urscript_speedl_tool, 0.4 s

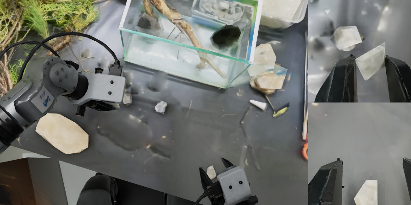R 161 664 -15, -29 64 71, 92 -2 39, 45. L -51 657 121, 55 83 -10, -14 -3 -99, 21. Camera 713, 5 98 18, 100 -6 0

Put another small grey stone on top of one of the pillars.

speedl(in_tool([-0.007, 0.003, -0.009, -0.04, 0.00, 0.02]), a=5) # right
rq_move(108) # right
speedl(in_tool([-0.005, -0.012, 0.000, 0.02, 0.00, -0.04]), a=5) # left
rq_move(255) # left
